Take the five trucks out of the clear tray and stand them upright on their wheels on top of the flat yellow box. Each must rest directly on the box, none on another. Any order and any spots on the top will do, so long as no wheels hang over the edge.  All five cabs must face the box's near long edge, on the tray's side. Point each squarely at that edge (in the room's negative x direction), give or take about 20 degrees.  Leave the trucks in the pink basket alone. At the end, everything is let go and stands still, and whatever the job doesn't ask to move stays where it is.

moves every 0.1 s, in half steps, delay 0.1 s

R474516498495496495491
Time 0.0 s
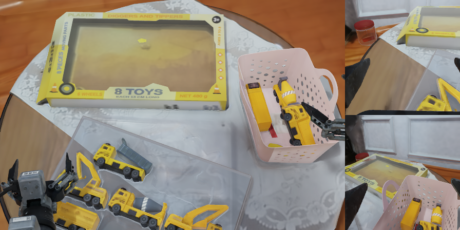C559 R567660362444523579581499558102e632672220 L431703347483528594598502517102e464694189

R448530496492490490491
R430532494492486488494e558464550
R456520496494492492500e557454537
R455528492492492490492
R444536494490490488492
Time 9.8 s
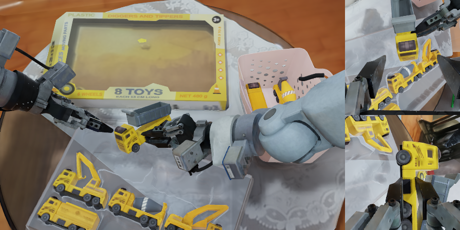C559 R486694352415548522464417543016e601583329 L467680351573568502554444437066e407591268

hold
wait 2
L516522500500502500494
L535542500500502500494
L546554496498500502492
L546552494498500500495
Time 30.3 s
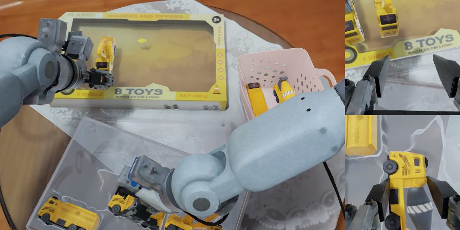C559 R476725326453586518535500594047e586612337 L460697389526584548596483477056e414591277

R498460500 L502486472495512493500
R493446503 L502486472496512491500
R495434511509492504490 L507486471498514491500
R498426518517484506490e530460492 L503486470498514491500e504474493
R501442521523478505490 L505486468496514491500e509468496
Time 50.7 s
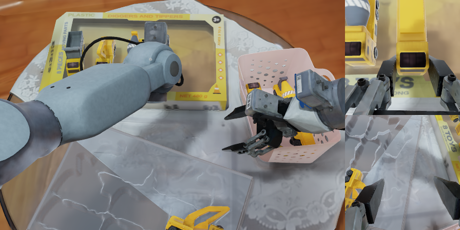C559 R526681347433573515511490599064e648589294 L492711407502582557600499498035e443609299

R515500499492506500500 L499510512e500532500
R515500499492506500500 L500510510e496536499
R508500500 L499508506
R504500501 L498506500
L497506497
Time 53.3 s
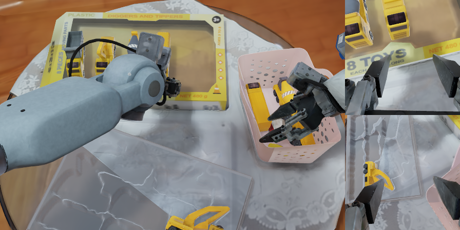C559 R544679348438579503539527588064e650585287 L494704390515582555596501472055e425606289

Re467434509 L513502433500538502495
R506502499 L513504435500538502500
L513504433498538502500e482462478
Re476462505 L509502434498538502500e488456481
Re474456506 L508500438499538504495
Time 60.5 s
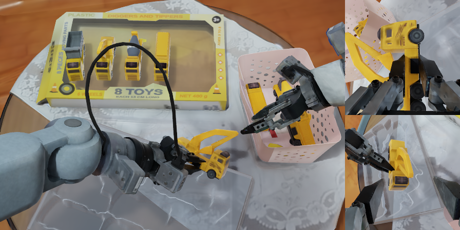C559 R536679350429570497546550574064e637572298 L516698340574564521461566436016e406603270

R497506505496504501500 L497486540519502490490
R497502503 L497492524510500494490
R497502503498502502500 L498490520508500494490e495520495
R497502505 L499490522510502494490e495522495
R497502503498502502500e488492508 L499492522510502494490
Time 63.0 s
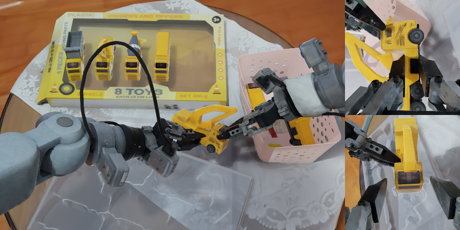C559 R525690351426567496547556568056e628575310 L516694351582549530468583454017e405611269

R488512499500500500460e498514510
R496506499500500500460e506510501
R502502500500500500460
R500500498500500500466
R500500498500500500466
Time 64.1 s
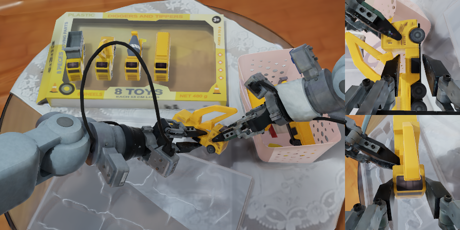C559 R523692351426567496547556568035e627577312 L516693351582549530468583454029e405611269

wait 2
L487494493
L476486488
R493506521504512493490 L459474481
R489512541505522485490 L449468472
R484504527504514491490 L460476479
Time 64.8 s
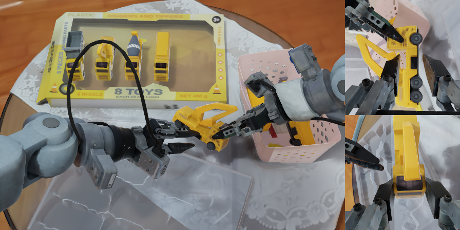C559 R523694354429570502554553565035e626577312 L511689349582548530468583454029e401609264

R485502523506512493490 L460476479
R487508530506518491490 L451472473
R484508527507518489490e485500511 L440466476e471496436
R489506514504510493490e492504508 L463478483e481504457
R485508523504514493490 L489490495
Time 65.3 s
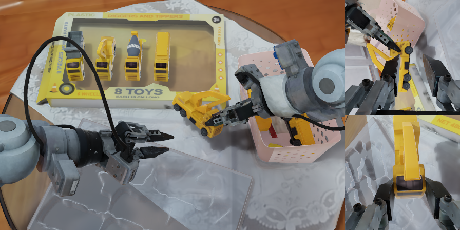C559 R521696362437576516568544559035e621575315 L498682343582549530468583454029e395606252

R484514544507526485490 L501500494
R477514546508526483490 L501502496
R476514544508526483490 L500502498
R479516549510528484490e453518535
R476514550510528484490e457530535
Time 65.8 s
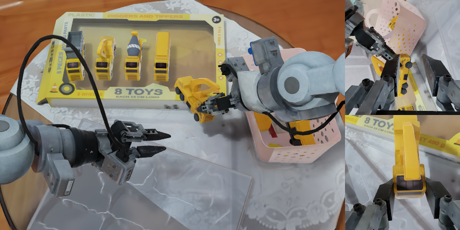C559 R518699374454582535585530543035e610574321 L498681343582549530468583454029e395606250

R475516550507528485490
R472514551508528483490
R476514552510528482490e442548538
R476514554510528484490e452564539
R473520555507530487490
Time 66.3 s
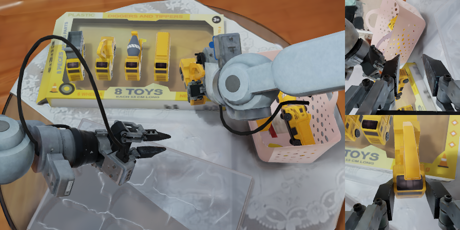C559 R514703387481584551598511519035e596581329 L498681343582549530468583454029e395606250

R472520561509530486490
R482520564508520490490e451570526
R490522555503512495490e491578521
R499526543500510498490
R492518535500506498490
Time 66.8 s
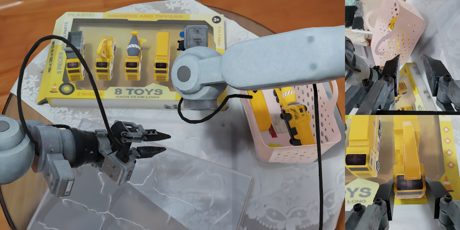C559 R511708401499582557600501501035e584595336 L498681343582549530468583454029e395606250

R493510521e503546507
R498510516e517554506
R498520510
R498518510
R497512512e506534501
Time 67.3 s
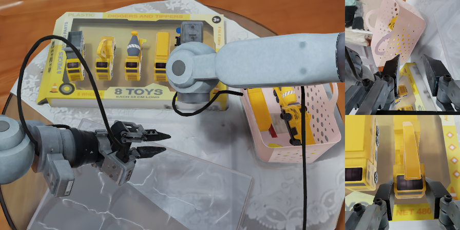C559 R510711406501582558600500499035e584604337 L498681343582549530468583454029e395606250

R496512509e508538502
R499516506
R500514508
R498508508
R498506502e502516500
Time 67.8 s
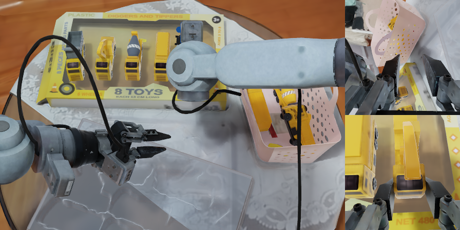C559 R510713409501582558600500499035e585609337 L498681343582549530468583454029e395606250

R497506497e502514500
R497506495
R499506496
R499506496
R499506496
R499506496
R499506496
R500504498
R500504498500500500522
R498504498500500500522
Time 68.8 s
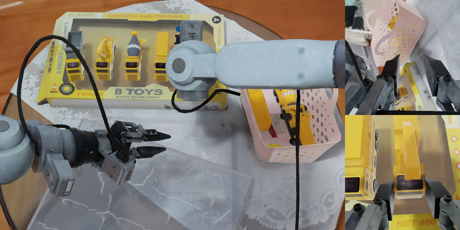C559 R510713409501582558600500499036e585611337 L498681343582549530468583454029e395606250

R500504498500500500519
R500496502502500500506
R500496502
hold
hold
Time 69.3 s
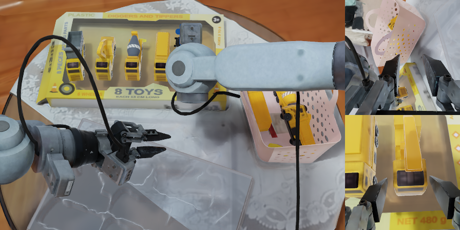C559 R510714409500582558600500499055e586611337 L498681343582549530468583454029e395606250

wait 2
R499474485
R499452469
R497436460
R493430459e532490495
R494420464e534494493
R492414463
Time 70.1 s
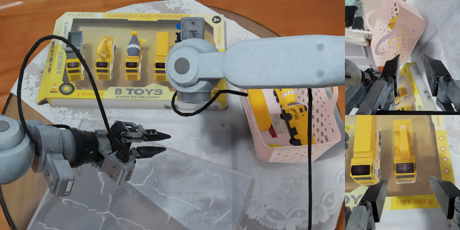C559 R511701401502581558600499498055e591606336 L498681343582549530468583454029e395606250

R493444478
R493476496
hold
hold
hold
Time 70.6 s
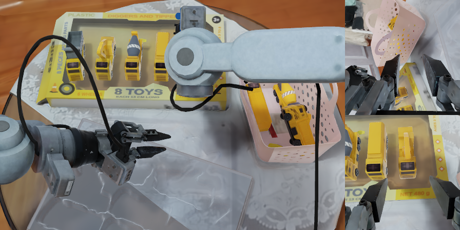C559 R509692398500581558600500499055e594603336 L498681343582549530468583454029e395606250

hold
hold
hold
hold
hold
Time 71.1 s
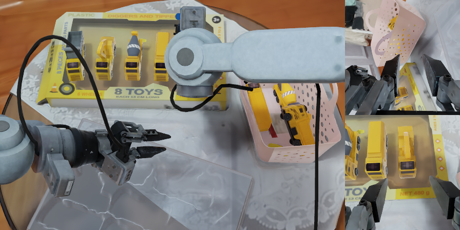C559 R509692398500581558600500499055e594603336 L498681343582549530468583454029e395606250

hold
hold
hold
hold
hold
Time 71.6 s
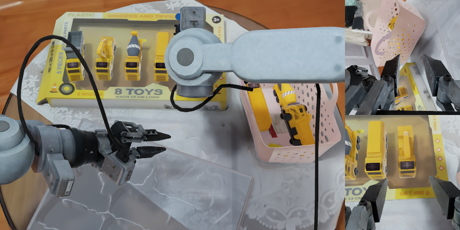C559 R510692398500581558600500499055e594603336 L498681343582549530468583454029e395606250

done
